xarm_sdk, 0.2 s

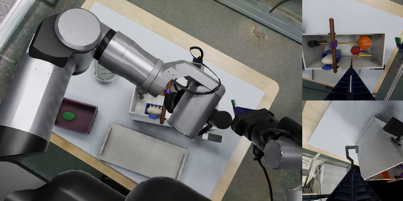R 427 -96 143, 29 43 -86, -72 69 10, 4. L 339 40 228, 20 7 -98, 33 -95 0, 5. Camera 149 44 1125, 17 10 -98, 50 -86 0
right.set_servo_cartesian([427.4, -96.0, 143.3, 173.5, 30.3, -136.9])
right.set_gripper_position(31)
left.set_servo_cartesian([338.8, 40.4, 228.4, 179.9, -12.3, 19.0])
left.set_gripper_position(45)

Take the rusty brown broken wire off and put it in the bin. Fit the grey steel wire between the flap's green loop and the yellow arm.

right.set_servo_cartesian([423.0, -90.5, 155.8, 172.8, 31.9, -132.3])
right.set_gripper_position(0)
left.set_servo_cartesian([327.8, 62.8, 246.0, 180.3, -13.4, 21.5])
left.set_gripper_position(0)
